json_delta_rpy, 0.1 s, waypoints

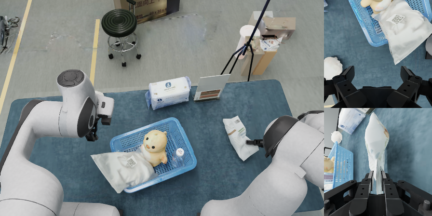R 368 -416 87, 25 79 -56, 15 -61 -78, 15. L 329 254 305, -1 2 -100, -100 2 1, 85. Camera -11 4 1142, 46 1 -89, 4 -100 1

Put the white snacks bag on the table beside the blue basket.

{"right": {"position": {"x": 5.7, "y": -0.8, "z": -11.0}, "rotation": {"roll": 0.6, "pitch": -0.3, "yaw": -1.6}}}
